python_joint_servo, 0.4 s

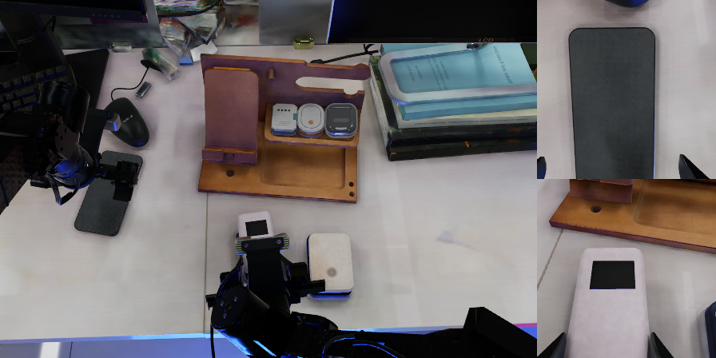R joints 64 100 47 8 46 36, 292 -15 48, 85 9 -52, 11 -99 0, 55. L joints -7 110 86 -49 1 5, 424 247 69, 26 -5 -97, -21 -98 0, 87. Camera -14 -13 854, 49 -2 -87, -3 -100 1
right.servo_j([1.111, 1.750, 0.818, 0.143, 0.804, 0.628])
right.gripper.move(0.055)
left.servo_j([-0.116, 1.914, 1.507, -0.863, 0.021, 0.080])
left.gripper.move(0.087)

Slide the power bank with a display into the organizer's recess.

right.servo_j([0.959, 1.853, 0.966, 0.099, 0.843, 0.650])
right.gripper.move(0.035)
left.gripper.move(0.088)
